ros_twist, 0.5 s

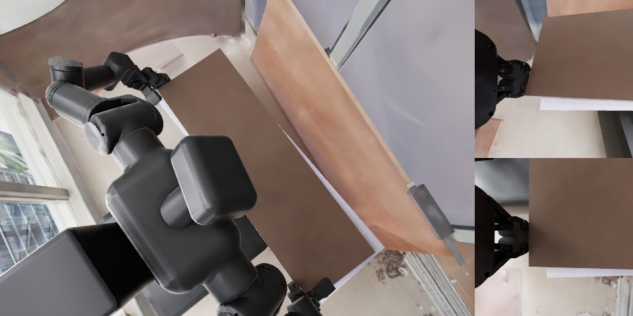R 79 -455 -2, 6 0 -100, -4 -100 -1, 0. L 177 575 1, 44 1 -90, -90 2 -44, 0. Camera 92 -62 1325, 10 13 -99, 79 -61 0

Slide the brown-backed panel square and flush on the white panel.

right_twist: {linear: {x: 0.000, y: 0.002, z: 0.000}, angular: {x: 0.00, y: 0.00, z: 0.00}}
right_gripper: {position: 0.000}
left_twist: {linear: {x: 0.001, y: 0.000, z: 0.000}, angular: {x: 0.00, y: 0.00, z: 0.00}}
left_gripper: {position: 0.000}
